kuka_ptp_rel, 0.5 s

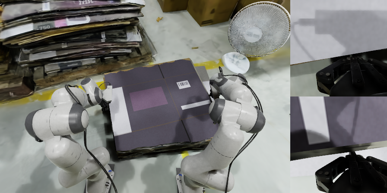R joints -18 29 -5 -108 27 138 35, 624 -516 99, 20 22 -96, 96 17 23, 1. L joints 36 7 -29 -142 -15 144 -81, 455 319 91, -5 -23 -97, -99 -14 9, 0. Camera -96 4 1191, 53 2 -85, 5 -100 1

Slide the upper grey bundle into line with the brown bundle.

R: PTP_REL {A1 0.02, A2 1.10, A3 0.12, A4 0.36, A5 -0.08, A6 -0.07, A7 -0.09}
R: GRIP(0.4)
L: PTP_REL {A1 -0.15, A2 0.63, A3 -0.13, A4 -1.00, A5 -0.11, A6 1.46, A7 0.28}
